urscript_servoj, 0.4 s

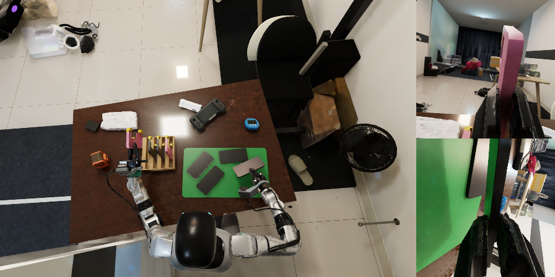R joints -5 -68 20 -4 -33 -10 3, 304 -226 82, 81 34 -48, 44 21 88, 8. L joints -28 25 30 14 -27 -10 -27, 384 303 241, 91 0 42, -2 -100 5, 10. Camera 73 -29 1151, 35 1 -94, 0 -100 -1
servoj([-0.0832, -1.1911, 0.3438, -0.0781, -0.5719, -0.1760, 0.0534]) # right
rq_move(230) # right
servoj([-0.4831, 0.4322, 0.5300, 0.2410, -0.4693, -0.1774, -0.4779]) # left
rq_move(221) # left

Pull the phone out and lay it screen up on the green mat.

servoj([-0.0806, -1.1577, 0.3341, -0.1283, -0.5487, -0.0379, 0.1442]) # right
rq_move(255) # right
servoj([-0.4167, 0.4063, 0.4760, 0.2791, -0.3675, -0.1487, -0.4107]) # left
rq_move(255) # left
